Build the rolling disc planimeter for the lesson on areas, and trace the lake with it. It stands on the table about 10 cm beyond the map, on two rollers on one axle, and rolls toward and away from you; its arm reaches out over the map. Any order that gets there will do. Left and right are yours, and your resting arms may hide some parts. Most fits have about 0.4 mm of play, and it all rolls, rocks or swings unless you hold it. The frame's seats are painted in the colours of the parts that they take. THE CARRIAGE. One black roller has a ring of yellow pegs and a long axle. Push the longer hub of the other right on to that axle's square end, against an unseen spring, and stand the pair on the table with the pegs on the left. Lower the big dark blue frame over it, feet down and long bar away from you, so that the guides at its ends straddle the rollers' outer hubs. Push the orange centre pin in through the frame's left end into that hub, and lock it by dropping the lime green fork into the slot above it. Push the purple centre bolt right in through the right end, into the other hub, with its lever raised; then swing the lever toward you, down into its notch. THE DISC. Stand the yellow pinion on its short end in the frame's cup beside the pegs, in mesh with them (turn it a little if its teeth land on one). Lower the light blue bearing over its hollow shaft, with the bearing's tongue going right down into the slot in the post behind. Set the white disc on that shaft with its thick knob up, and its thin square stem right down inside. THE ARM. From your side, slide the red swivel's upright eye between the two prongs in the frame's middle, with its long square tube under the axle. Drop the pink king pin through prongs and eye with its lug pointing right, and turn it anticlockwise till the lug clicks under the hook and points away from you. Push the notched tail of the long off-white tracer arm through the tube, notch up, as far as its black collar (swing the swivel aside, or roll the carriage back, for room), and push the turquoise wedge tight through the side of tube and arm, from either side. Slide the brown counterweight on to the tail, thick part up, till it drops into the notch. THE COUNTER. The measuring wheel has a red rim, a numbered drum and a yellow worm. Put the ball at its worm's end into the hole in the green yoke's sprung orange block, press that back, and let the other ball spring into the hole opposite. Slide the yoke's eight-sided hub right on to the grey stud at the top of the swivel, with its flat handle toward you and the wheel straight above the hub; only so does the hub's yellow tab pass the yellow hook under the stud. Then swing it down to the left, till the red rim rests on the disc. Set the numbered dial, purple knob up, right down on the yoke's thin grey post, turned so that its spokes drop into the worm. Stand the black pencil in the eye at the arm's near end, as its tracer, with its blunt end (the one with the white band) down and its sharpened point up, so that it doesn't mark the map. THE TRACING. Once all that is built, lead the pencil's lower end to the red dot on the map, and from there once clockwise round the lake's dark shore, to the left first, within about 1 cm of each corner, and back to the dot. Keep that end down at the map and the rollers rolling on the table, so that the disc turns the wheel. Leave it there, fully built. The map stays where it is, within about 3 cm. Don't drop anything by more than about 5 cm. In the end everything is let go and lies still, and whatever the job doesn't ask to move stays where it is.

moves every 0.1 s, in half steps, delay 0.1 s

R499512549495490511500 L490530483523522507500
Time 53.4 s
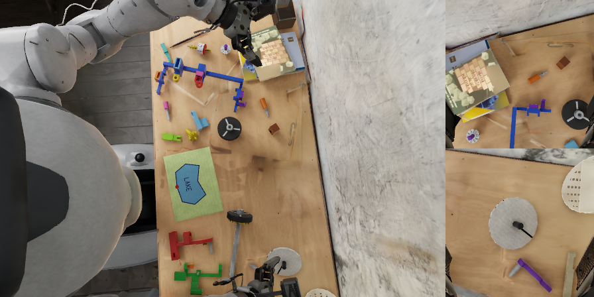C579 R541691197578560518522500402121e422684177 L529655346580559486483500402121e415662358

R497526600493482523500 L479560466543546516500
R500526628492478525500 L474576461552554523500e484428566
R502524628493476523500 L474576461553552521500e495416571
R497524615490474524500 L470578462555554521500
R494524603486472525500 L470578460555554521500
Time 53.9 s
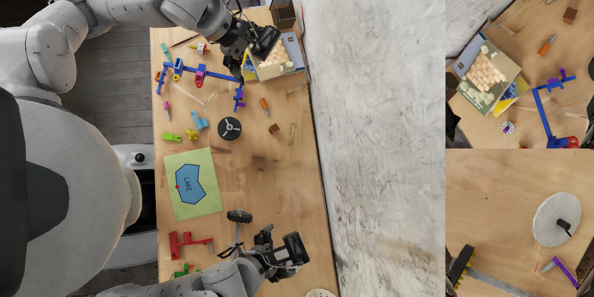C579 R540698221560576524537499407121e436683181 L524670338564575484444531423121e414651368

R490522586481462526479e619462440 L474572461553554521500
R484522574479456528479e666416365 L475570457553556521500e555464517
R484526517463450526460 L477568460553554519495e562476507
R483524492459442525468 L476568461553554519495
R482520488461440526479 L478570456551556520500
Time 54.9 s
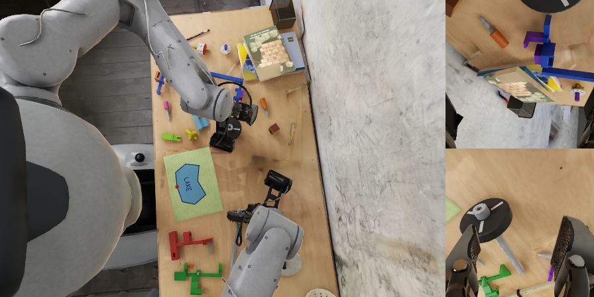C579 R529707241506599513589501455071e485648166 L511705319532592521409524534116e444641368

Re514464491 L489566479538538511500e597462445
R505498495 L496572489527526506500
L495550497513512505500
L493520496503504503500
hold
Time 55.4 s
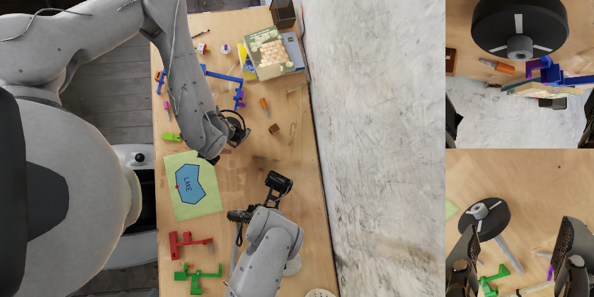C579 R529707240506599512589500455071e487644164 L508721313532587538422501563116e463635357

hold
hold
hold
hold
hold
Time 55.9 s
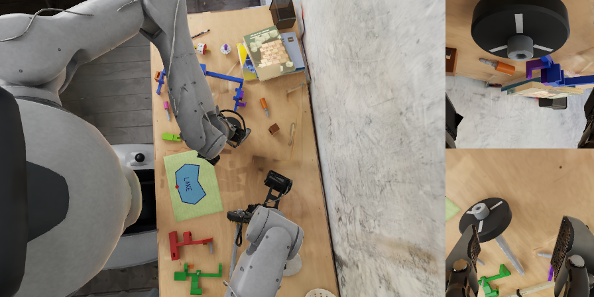C579 R529708240506599513589500455071e487643164 L508721313532587538422501563116e463635357

Re512472495
Re520444492
R506498493e524430495
R505498495e525424500
R503500495e524418504
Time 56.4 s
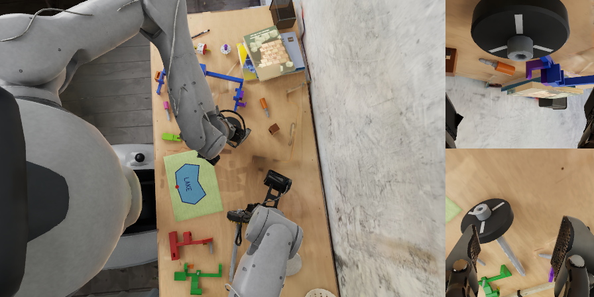C579 R528708241505599513590501456071e490634164 L508721313532587538422501563116e463635357

R505498495e522410509
R506498491e521406515
R507500489e518404521
R507500487e514402526
R510500486e511402533
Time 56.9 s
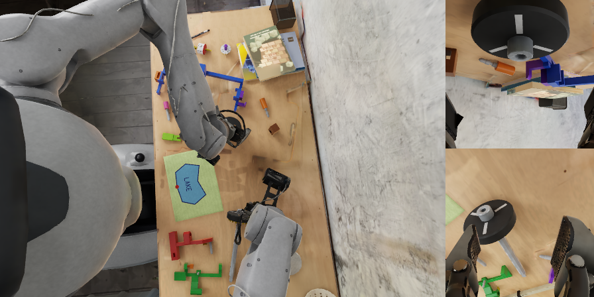C579 R528708242505599513590501457071e495619167 L508721313532587538422501563116e463635357

R511498486e507404539
R510498486e504408544
R511498486e500410551
R511498486e497412557
R511498486e493418562
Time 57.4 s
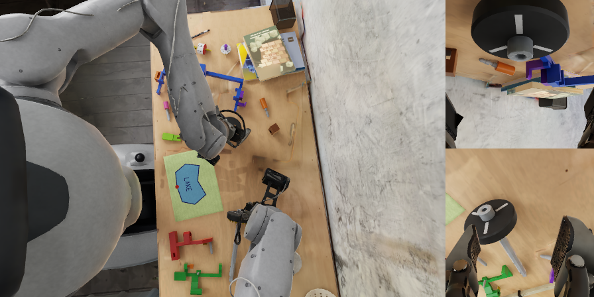C579 R527708242504599513590502457071e496603175 L508721313532587538422501563116e463635357

R513496489e490422568
R513496489e485426572
R513496489e485440562
R513496491
R509496496
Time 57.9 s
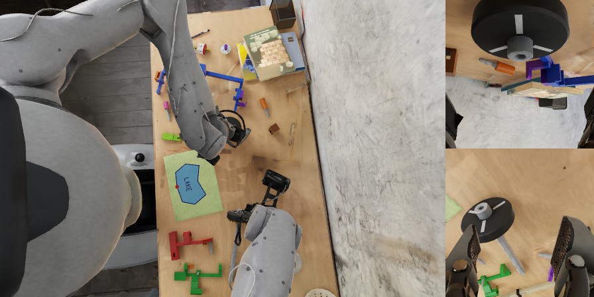C579 R528708241505599512590501457071e495591185 L508721313532587538422501563116e463635357

R505498497
R505498497
hold
hold
hold
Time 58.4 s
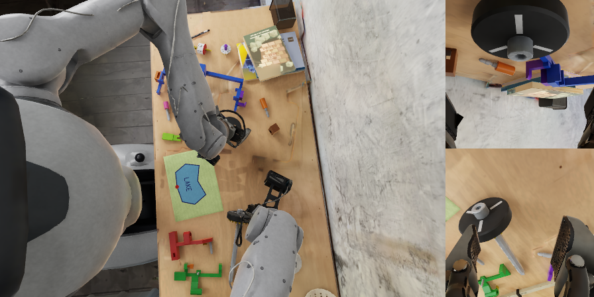C579 R529708240506599512589500455071e494588188 L508721313532587538422501563116e463635357

hold
hold
hold
R473506465496488501489
R449512428489476504489
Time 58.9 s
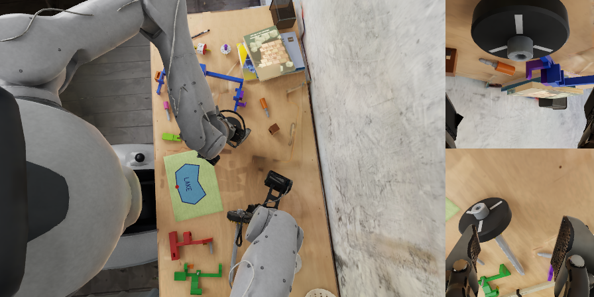C579 R528708240506599512590500457069e494587188 L508721313532587538422501563116e463635357

R434516406486474505484
R436514407486476505489
R437514411488476505494
R442516416489476504500
R458534443491486504500
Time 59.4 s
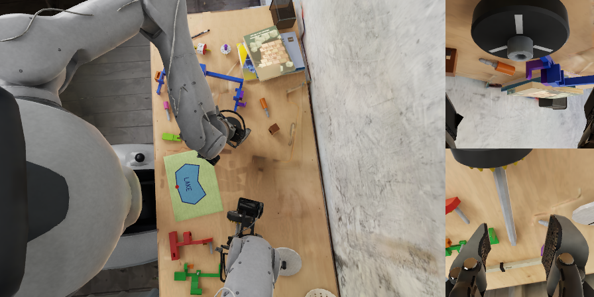C579 R514712218501600502598499479051e491582182 L508721313532587538422501563116e463635357

R473550467495492503500
R487538487
R494516492
hold
hold
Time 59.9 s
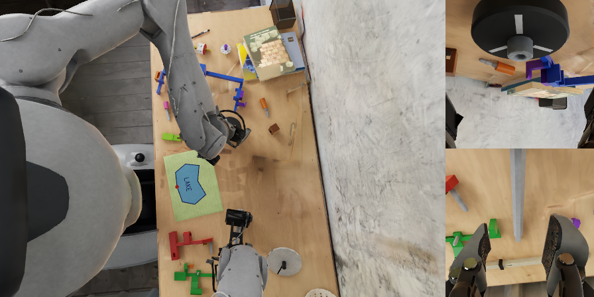C579 R509718212499600499599501485051e493586182 L508721313532587538422501563116e463636356

hold
R502530499 L500526500
R502560499500502500500 L500550500501498502500
R497570497 L496560501e518510476
R496568499 L500554502e523500475
R496552499 L505538505502500499500
R496540499 L504528507
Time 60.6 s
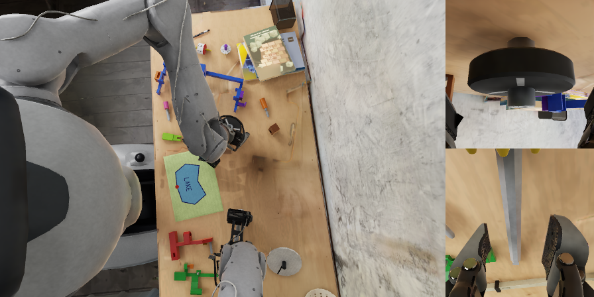C579 R510731212500600499599500484051e496595184 L508733313531587538422500562116e466638352

R498524500 L500520502e518486486
R498514500 L500512502e524476485
R500506500498500500460 L505500503500500500460
R500502500498500500460 L505498503500500500460
R500500500500500500462 L501500502500500500460
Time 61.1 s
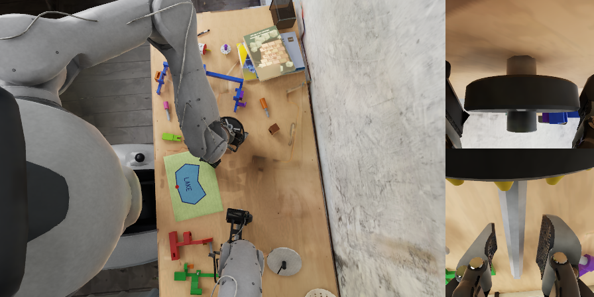C579 R509736212500600499599500484029e497600185 L508736313531587538422501562101e469636349

R500500500500500500481 L501500502500500500460
R500500500500500500485 L501500502500500500460
R500500500500500500485 L501500502500500500460
R500500500500500500485
hold
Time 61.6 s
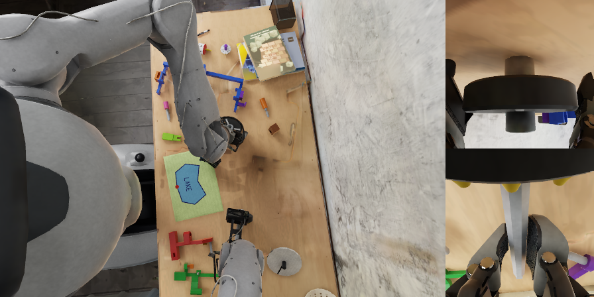C579 R509736212500600499599500484017e497600186 L508736313531587538422501562098e469636350

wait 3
R500470500 L498472500500498500490
R500442500 L499444498498496500490
R508432510500518500490 L499440477482490498490
R512436519501536502490 L498452465468482496490e495450530
R515456524501544502490 L491470459457474498490e485460536
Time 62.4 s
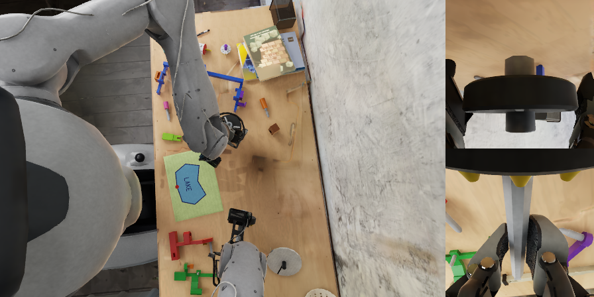C579 R509727212498600498597501475016e496593183 L507728312529590533418505557098e467631354

R516470526500546502490 L491476459454470495490
R518482529499554504490 L486482456450466496490
R521486534501564504490 L481484448447466498490
R520488536501570504490 L481484448447466498490
R520490538499572506490 L481484448445466497490
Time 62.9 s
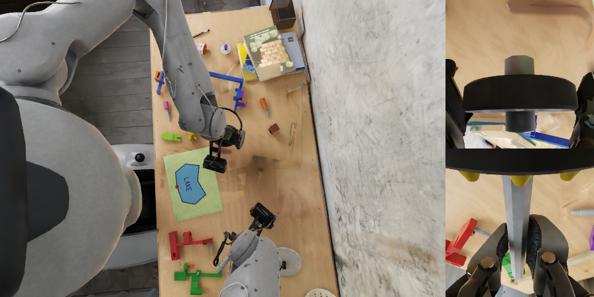C579 R513721218493600499572504430016e495593180 L504724300526596499406526524098e458627364

R520490538499572506490 L481484448445464499490
R520490538501572506490 L481484450447464500490
R522490538501572506490 L481484450447466498490e438518526
R522490538501572504490 L479486450445466497490e439522523
R521490540501572504490 L479486450445464499490
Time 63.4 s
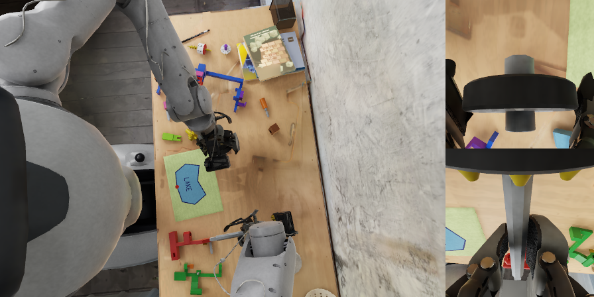C579 R517718226487599503512504401016e496599178 L500720287535586463407529479098e444629372

R520490538501574506490 L479486452447464500490
R522490538499574506490 L479486452447466500490
R520490538499572506490e504506511 L477486449447466500490
R520490538501572506490e502488525 L484488453453470499490
R527490533497572503490 L489490452459474500490
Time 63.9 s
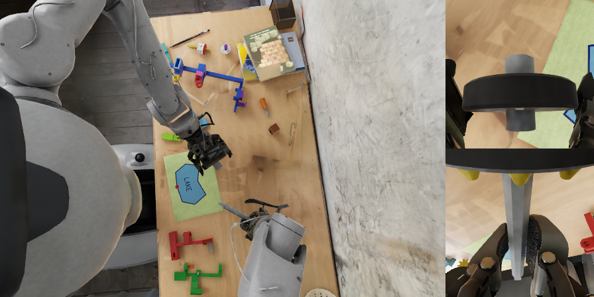C579 R520717235485598511446501416016e497606176 L496717275552561441420511441098e435635374

R521492517498540500490 L505492454471482499490
R509496506499508498490 L515494456482490500490
R505496505e499478522 L530492460492496498490
R503496505e500474525 L536492461e516532477
R506494499 L527490473e508522485
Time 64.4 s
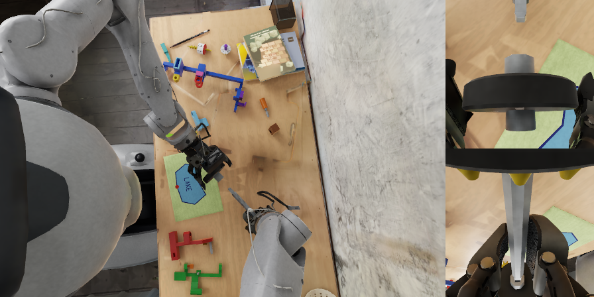C579 R522716239487598514427500432016e497604179 L497717267559551437427499431098e435643370

R506496501 L511490486
R501496502 L501494496
L501494494
L501492494
L501494496
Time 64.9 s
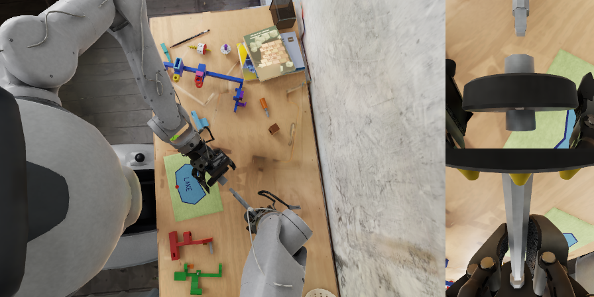C579 R523715238488598513427500431016e497602181 L500716264559551437428500431098e436645368

L502496499
hold
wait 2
L505498495
L511496490499502498490
L513494487501504496490
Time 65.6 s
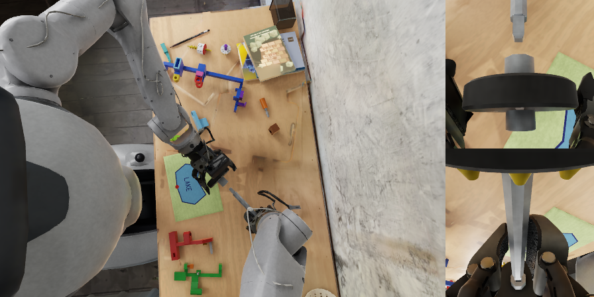C579 R523715238488598513427500431016e497602181 L500715263559550437427500431098e436645368

L515494489
L511496490
L508500494
L506502493
L508500494
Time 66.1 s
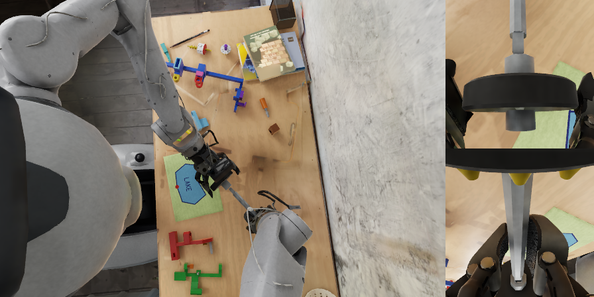C579 R523715238488598513427500431016e497602181 L503714260559549436426501433098e439647366

L509500496
L509500496
L510500492
L511500490
L513500489
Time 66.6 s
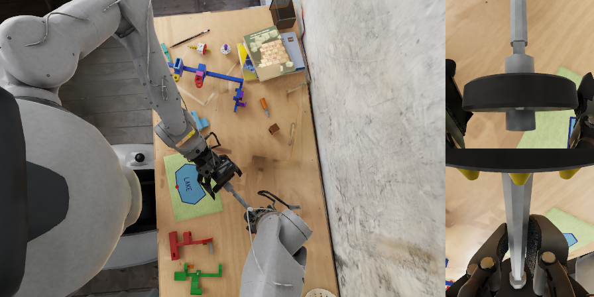C579 R523715238488598513427500431016e497602181 L505714258559549436426501433098e440648365

L513500489
L513500489
L513498489
L510496492
L505498497
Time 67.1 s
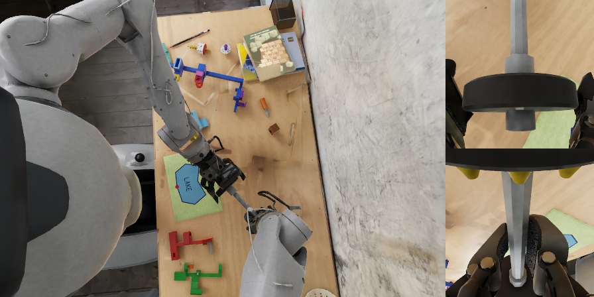C579 R523715238488598513427500431016e497602181 L507715256559549436426501433098e442649363

hold
hold
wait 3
R497500503 L502498499500500498519
R495500503501500502490 L502498499500500498519
R495500503 L480488524500500500516
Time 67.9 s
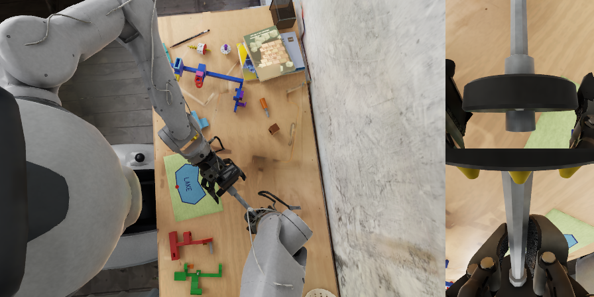C579 R523715239488598513427500431016e497601181 L508714255559549436426501433105e441648364

R501502496e499484514 L453484551
R503502495e498480518 L450482564501496506500
R505498495 L455482561497492512500
R501502513500472498490 L487472563492474527476
R497506528502442499490 L513466565486458540476
